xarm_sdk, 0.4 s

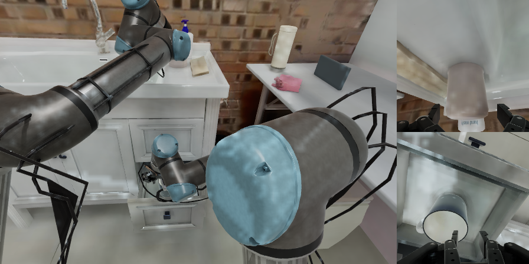R 501 68 233, 40 14 -90, -34 94 0, 36. L 816 -2 684, 74 -34 -59, 42 91 1, 88. Camera -102 -5 897, 81 -11 -58, -10 -99 5
right.set_servo_cartesian([501.1, 68.3, 232.5, -179.8, 25.4, -159.9])
right.set_gripper_position(350)
left.set_servo_cartesian([815.7, -2.3, 684.3, 179.4, 54.1, 154.5])
left.set_gripper_position(850)

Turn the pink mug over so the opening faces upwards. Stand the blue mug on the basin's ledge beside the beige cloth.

right.set_servo_cartesian([501.3, 67.1, 192.1, -179.9, 25.2, -160.1])
right.set_gripper_position(346)
left.set_servo_cartesian([851.2, -19.0, 655.4, 179.4, 54.2, 154.7])
